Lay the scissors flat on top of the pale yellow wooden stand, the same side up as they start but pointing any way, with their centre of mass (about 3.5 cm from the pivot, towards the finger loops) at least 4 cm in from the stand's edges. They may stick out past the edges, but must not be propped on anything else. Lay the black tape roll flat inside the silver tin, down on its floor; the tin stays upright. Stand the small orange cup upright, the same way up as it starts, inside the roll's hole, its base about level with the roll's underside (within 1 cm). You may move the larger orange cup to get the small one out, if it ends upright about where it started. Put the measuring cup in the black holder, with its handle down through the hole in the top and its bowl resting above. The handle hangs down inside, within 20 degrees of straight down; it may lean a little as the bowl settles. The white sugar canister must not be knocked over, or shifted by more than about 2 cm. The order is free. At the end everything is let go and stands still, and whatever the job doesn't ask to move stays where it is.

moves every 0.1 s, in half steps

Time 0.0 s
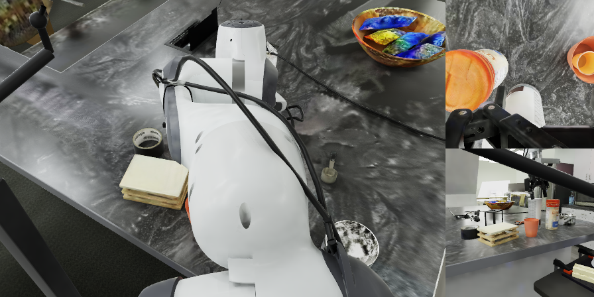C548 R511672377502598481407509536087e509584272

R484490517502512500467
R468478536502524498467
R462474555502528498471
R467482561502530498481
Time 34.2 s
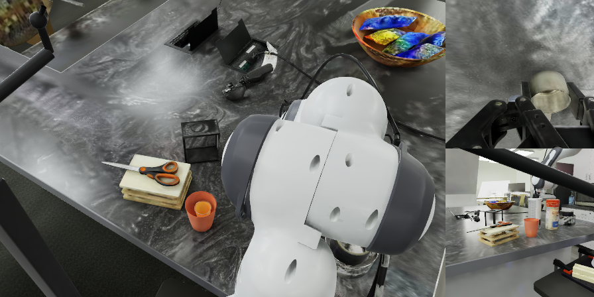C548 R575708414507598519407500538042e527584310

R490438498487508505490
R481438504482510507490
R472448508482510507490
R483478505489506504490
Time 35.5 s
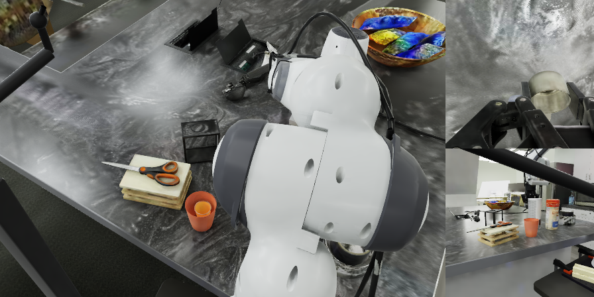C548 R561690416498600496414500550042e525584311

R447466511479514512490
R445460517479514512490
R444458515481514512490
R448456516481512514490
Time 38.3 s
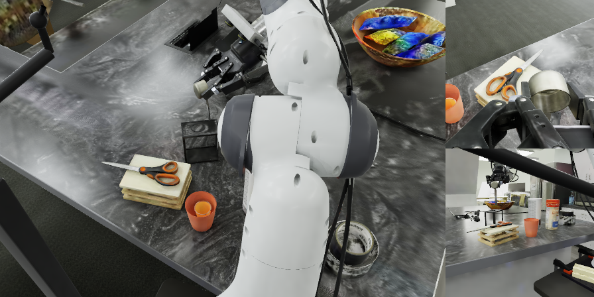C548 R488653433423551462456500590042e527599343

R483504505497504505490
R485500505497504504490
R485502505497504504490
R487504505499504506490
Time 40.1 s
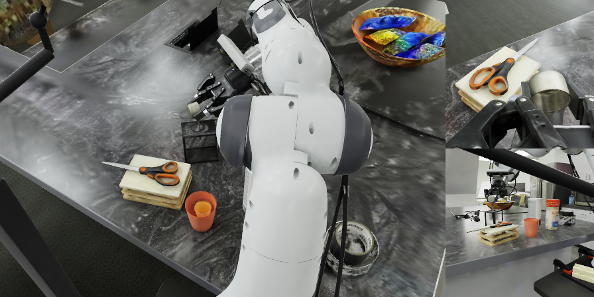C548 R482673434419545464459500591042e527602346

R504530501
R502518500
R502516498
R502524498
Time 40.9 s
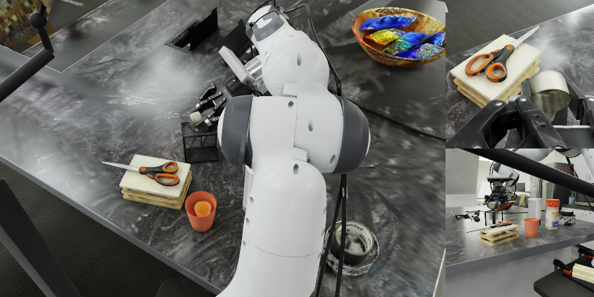C548 R483680434419545464460500591042e527605349

R500516498
R500512498500500498514
R500506500500500498512
R500502498500500498512
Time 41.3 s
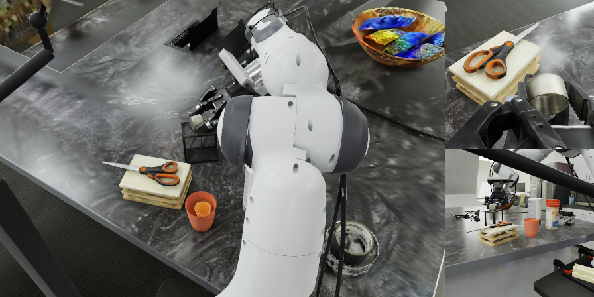C548 R483682434419546464460500591051e527605349

R500502498500500500506
hold
hold
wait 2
R519478506
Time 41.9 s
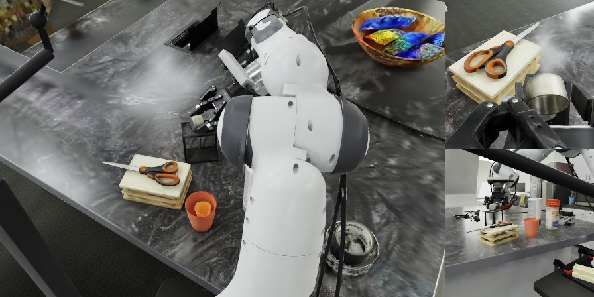C548 R483682434419546464460500591054e527605349

R536458515
R547442508504494489500
R542450494508488479500
R521462466512486472460
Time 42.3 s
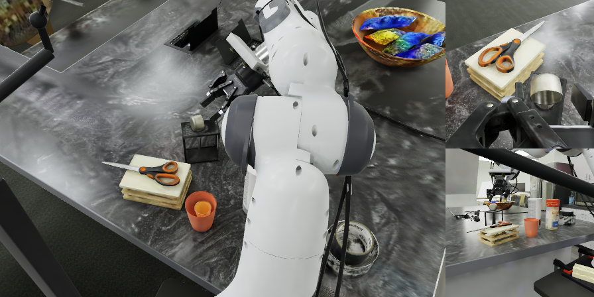C548 R491672435425554463455499589052e528602346

R516468444512486470460
R513490427517484469460
R507502426519484469460
R500522429519484469470
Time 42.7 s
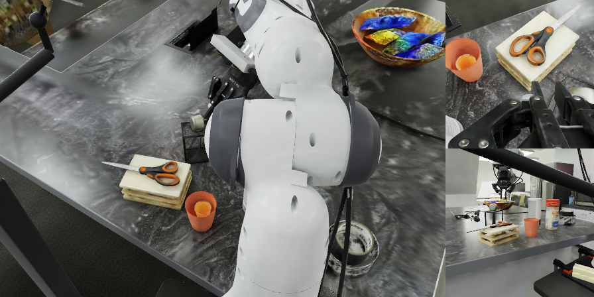C548 R493669421443573463445500583015e523591331

R498528430520484471480
R496532432520484471490
R496530432522486474500
R498528432522486474500
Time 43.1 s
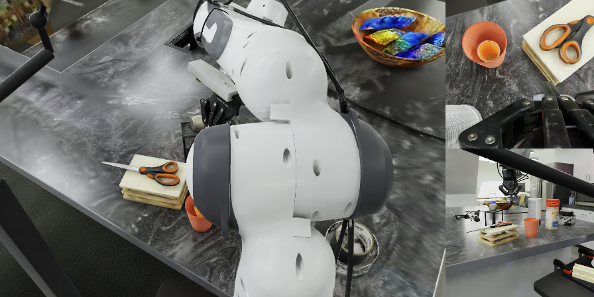C548 R492674409461586468437500577000e519584314

R498528432524484474500
R498528432524484474500
R496526432526486475500
R500516459515492485500
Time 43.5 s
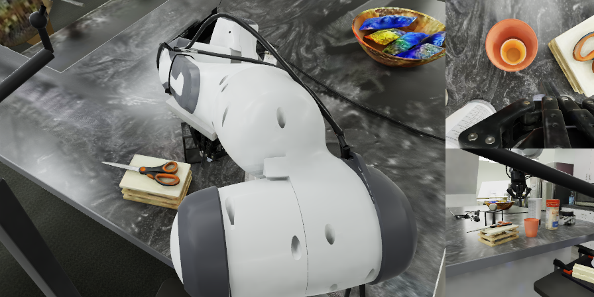C548 R491679394482597481428500569000e517581291

R499514465513492486500
R502514472513492486500
R496518460517490485500
R496506469512496492500
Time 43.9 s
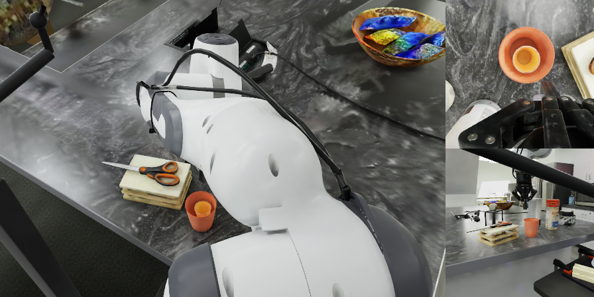C548 R491682387491599490423500564000e516582279

R502508482507496493500
R502510490507496493500
R499514484510496492500
R500508482507496493500
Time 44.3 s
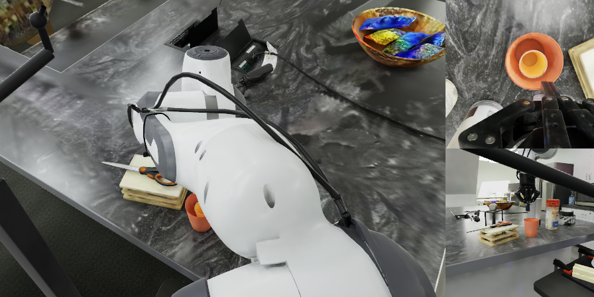C548 R491684383496600495422500562000e516584273

R501506486505496495500
R498506489505498497500
R498506487507498495500
R499506485507496495500
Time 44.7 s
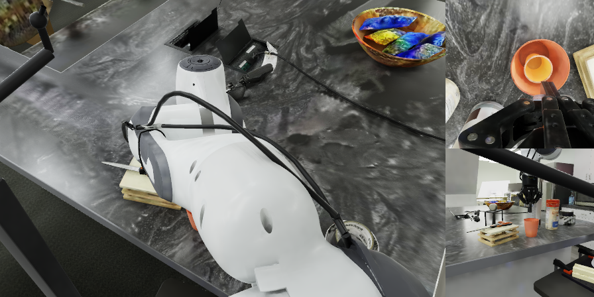C548 R491685381498600498420500561000e516585269

R499504494505498497500
hold
hold
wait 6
R498522498
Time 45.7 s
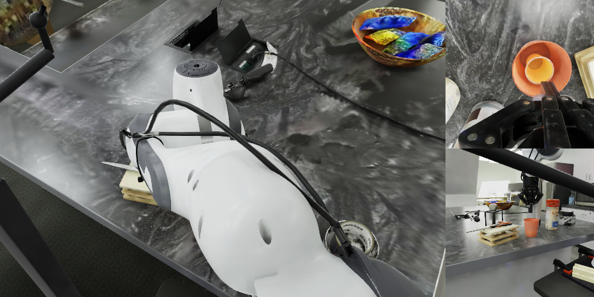C548 R491686380500600500420500560000e516585268

R495544495
R495556497
R496546499
R498532500
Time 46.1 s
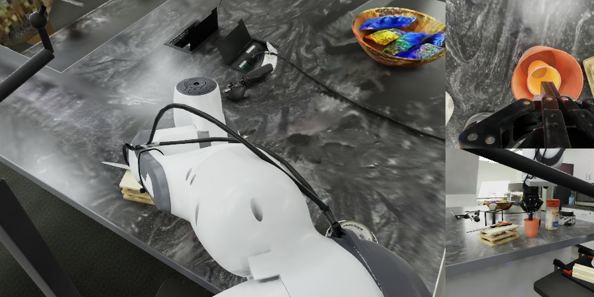C548 R490695380500600500420500560000e516584271

R498528500
R496524499
R498520500
R498516500
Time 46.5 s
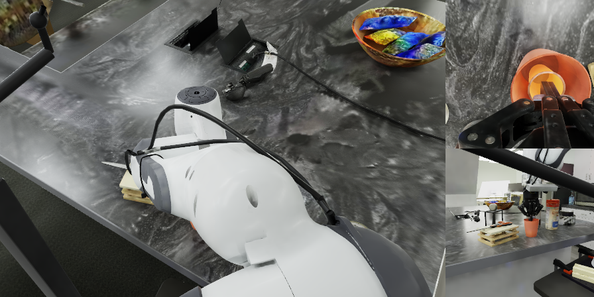C548 R490700380500600500420500560000e516583274

R498514500
R498514500
R498516500
R500512500500500500521
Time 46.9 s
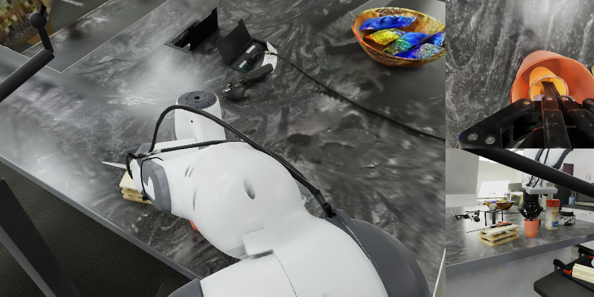C548 R490702380500600500420500560000e515583275

R498506500500500500521
R498500500500500500517
R498500500500500500512
R500500500500500500512
R500500500500500500512
R500484500500500500512
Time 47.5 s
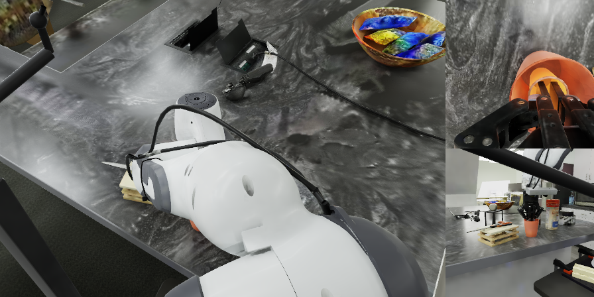C548 R490703380500600500420500560008e515583276

R500466500500500500512
R500432498500500500512
R501412496500500500512
R501408496500500500512
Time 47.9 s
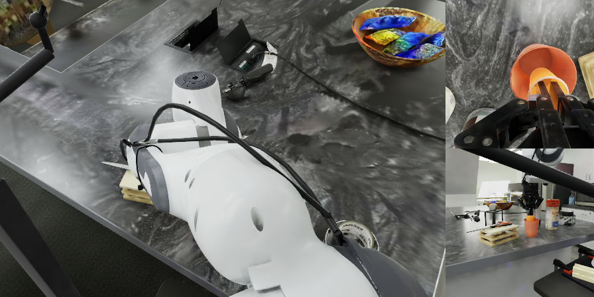C548 R490689380500600500420500560008e516585269

R503418495498500500512
R503458496498500500512
R502486498500498500512
R500506498500498500512
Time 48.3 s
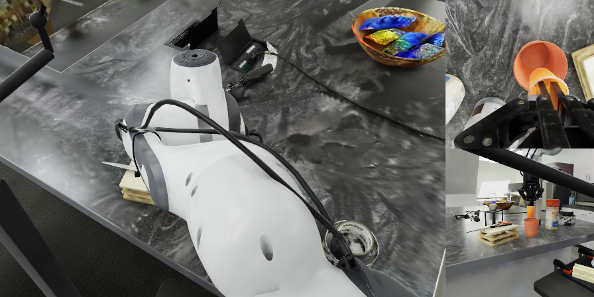C548 R490681380500600500420500560008e516586265

R500504500500500500512
R498500500500500500512
R498500500500500500512
R498500500500500500512
R498500500500500500512
R519492479500500500512
R537484461500500500512
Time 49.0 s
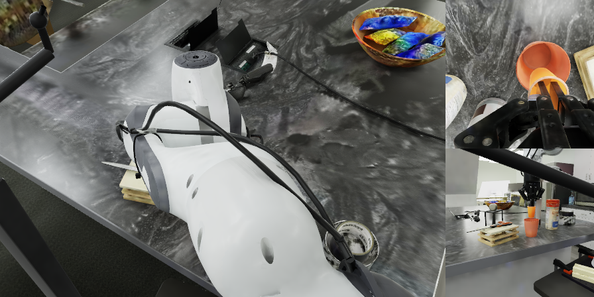C548 R492680378500600499420501560008e516587263

R552480447502500500512
R550486447502500500512
R547492448500498500512
R549492449500498502512
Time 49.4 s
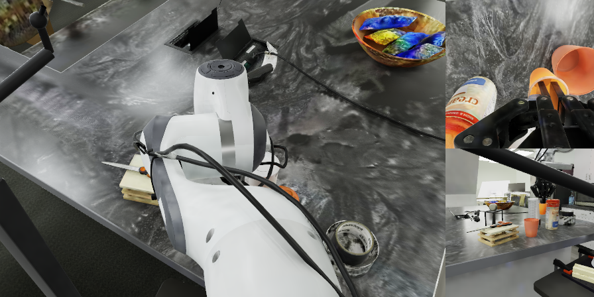C548 R501678369501600500420500560008e518593250

R549490449500500502512
R551492449500500500512
R549492451500500500512
R549492449500498500512
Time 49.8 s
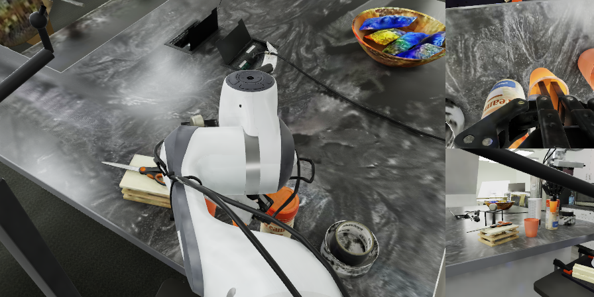C548 R512675358500600500420500560008e518603237

R551494449500498500512
R553496452500500500512
R556498458500500500512
R561498463500500500512
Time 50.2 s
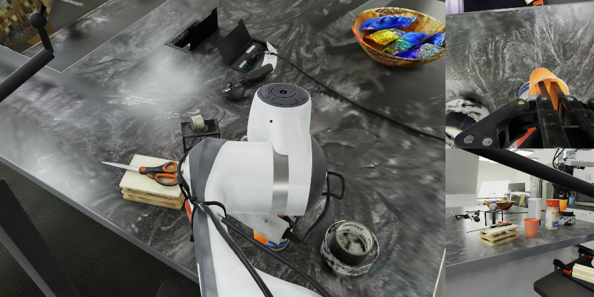C548 R524674349501600499420501560008e516611229

R564500474502498500512
R567500481502498502512
R569502494500500502512
R569502500500500500512
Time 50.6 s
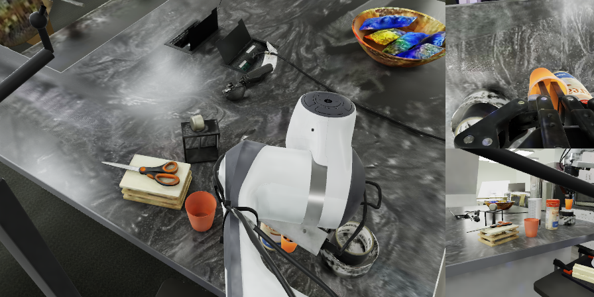C548 R537674345500600500420500560008e513613228

R569502510500498500512
R569502512500498500512
R568502516500500500512
R567502520500500500512
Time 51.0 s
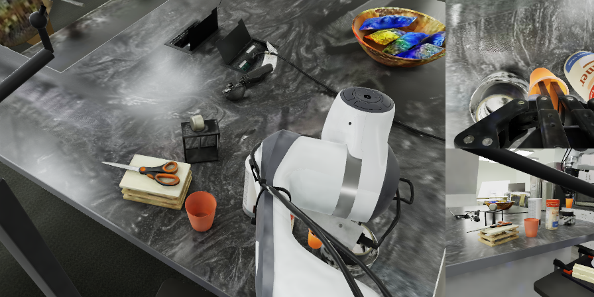C548 R551674348500600500420500560008e513606234

R567504520500498500512
R567504520500498500512
R538502512500500502512
R532502511500500502512
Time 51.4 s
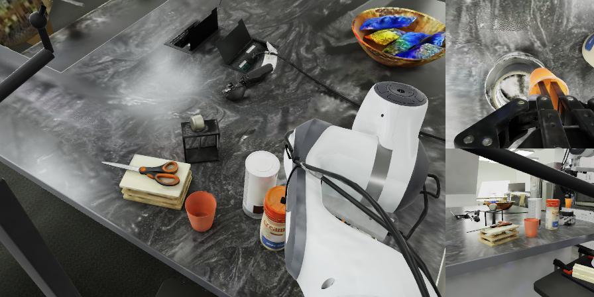C548 R562675351500600499420500560008e515599241

R532502511500498500512
R542504515500498500512
R525504509500500500512
R517504508502500500512
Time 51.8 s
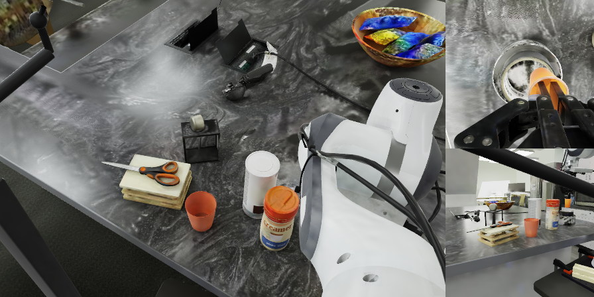C548 R569675354500600499420501560008e517596246

R517506506502500500512
R521508506500498500512
R517506506500498500512
R513504507500500500512
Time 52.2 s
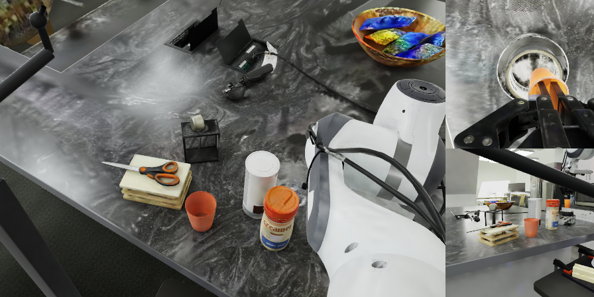C548 R572676355500600500420501560008e518594248

R511504504502500500512
R513506505500498500512
R511504504500498500512
R507502504500500500512
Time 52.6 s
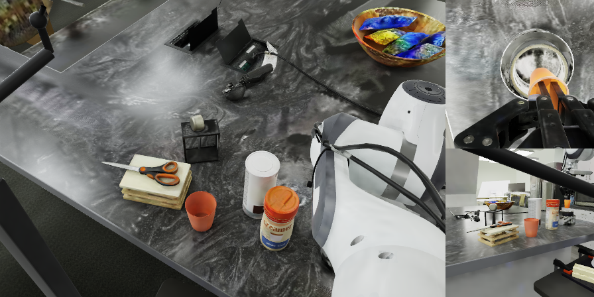C548 R574677355500600499420501560008e519593249

R502500502500500500512
R498502500500500502512
R498502500500500502512
R498500502502500500512
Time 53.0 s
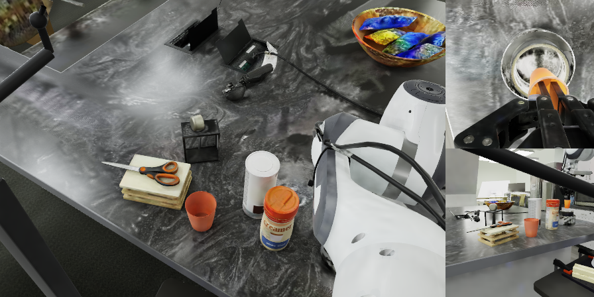C548 R575677356500600499420501560008e519593250

R498500502502500500512
R498500502502500500512
R498502500500498500512
R498500500500498500512
R498500500500500500512
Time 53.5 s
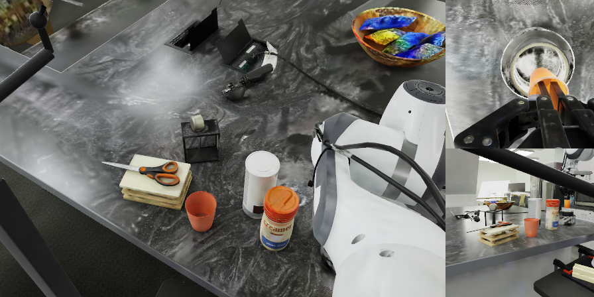C548 R575677356501600500420501560008e519593250

R498524498500500502512
R496546497500500502512
R500540500502500500512
R500532500502500498512
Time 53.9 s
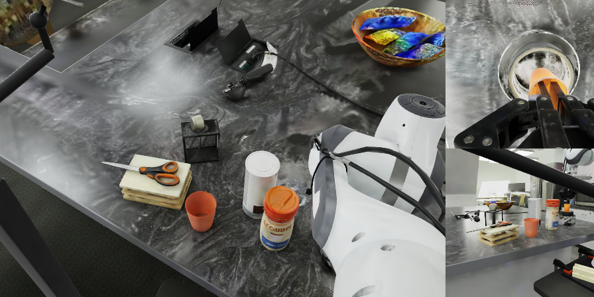C548 R575684356500600500420500560008e519592251

R500526498500500500512
R498536498500498500512
R502528502500498500512
R502518500502500500512
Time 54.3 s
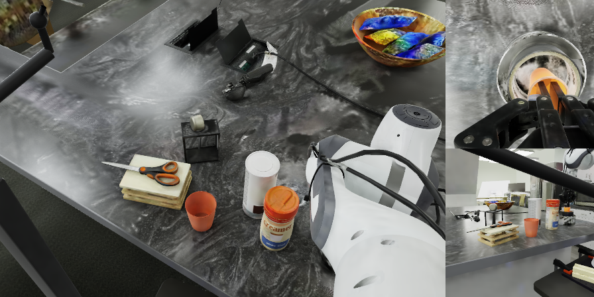C548 R575689355500600499420500560008e520591253

R500516500502500500512
R500518500502500500512
R498518500500500500512
R500512500500500500512
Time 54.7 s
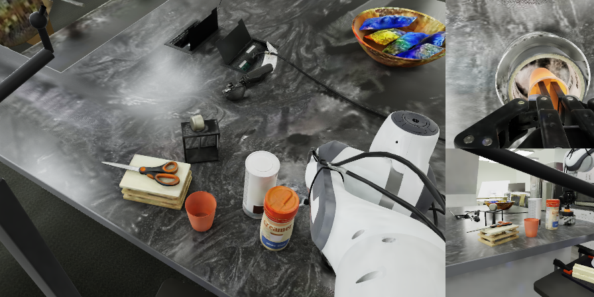C548 R574692355500600500420500560008e520591254

R500510500500500500512
R500512500500500500512
R500510500500500500491
R500508500500498498491
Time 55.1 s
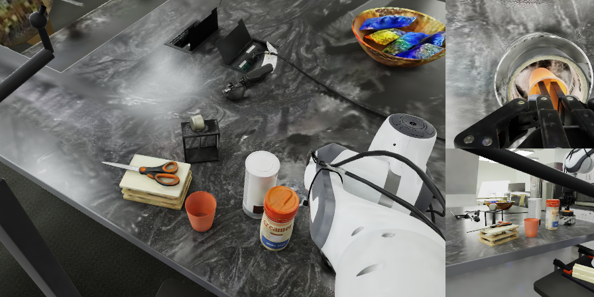C548 R574694355500600499420500560009e520590255

R500502500502500500491
R498502500502500500493
hold
hold
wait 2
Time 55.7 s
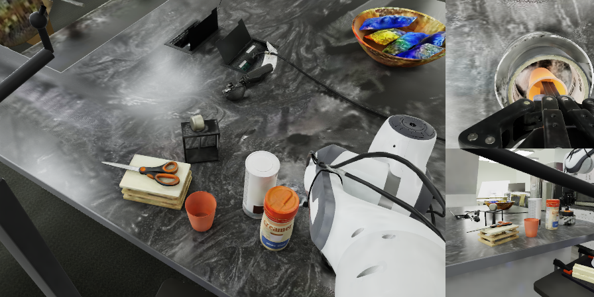C548 R575694355500600500420500560000e520591254

hold
hold
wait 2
R500472500
R500444500
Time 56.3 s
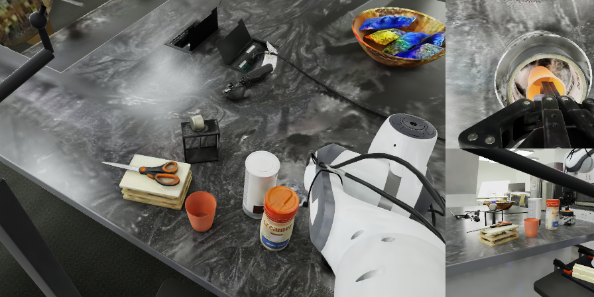C548 R575691356500600501420500560000e520591253

R500414498498500500540
R498410498498500502540
R498448500498500502540
R498484500500500502540
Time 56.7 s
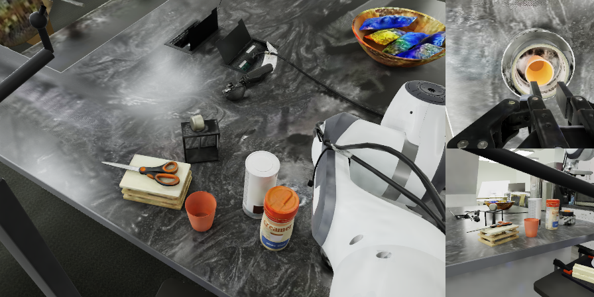C548 R575677355500600500420500560023e518593250

R498508502500500500540
R500502502500500500540
R502498500500500500540
R500500500498500500536
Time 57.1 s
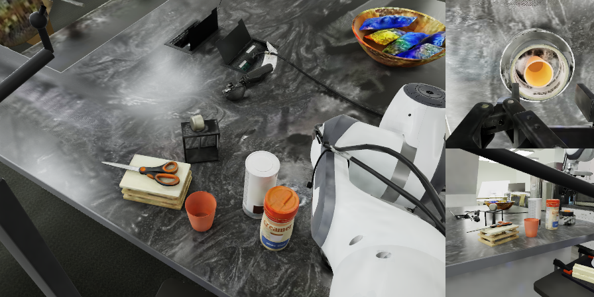C548 R574678355500600500420500560066e518593250

R500500500498500500527
R500500500500500500517
R500500500500500500507
hold
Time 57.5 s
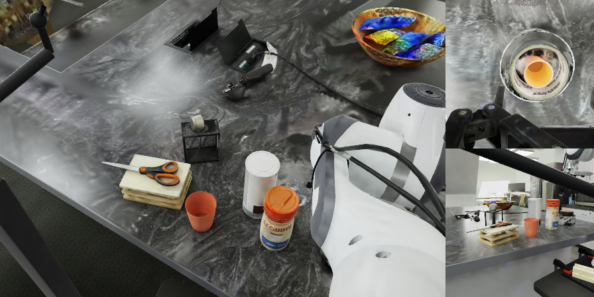C548 R574678355500600500420500560087e518593250

hold
hold
hold
hold
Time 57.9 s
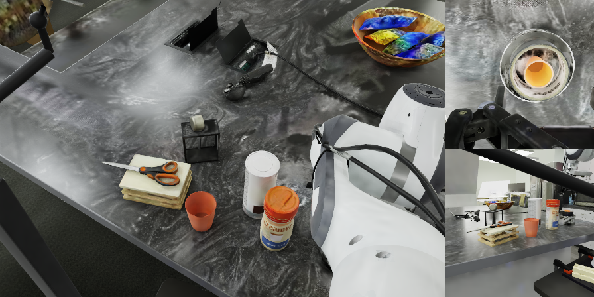C548 R574678355500600500420500560087e518593250

hold
hold
hold
hold
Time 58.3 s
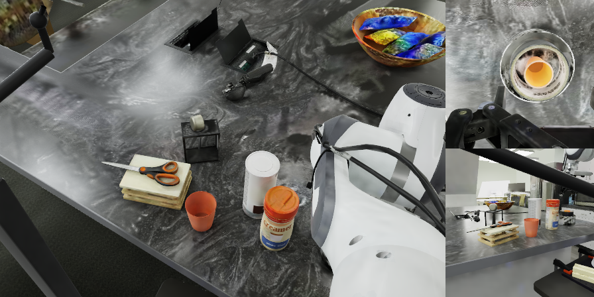C548 R574678355500600500420500560087e518593250

hold
hold
hold
hold
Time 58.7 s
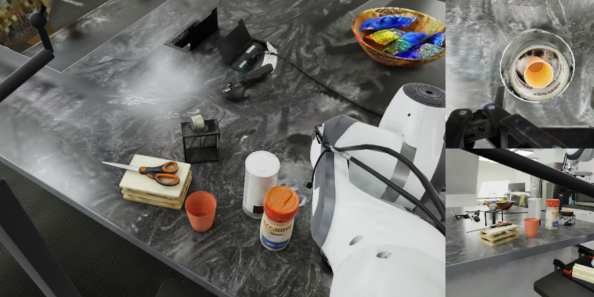C548 R574678355500600500420500560087e518593250

done
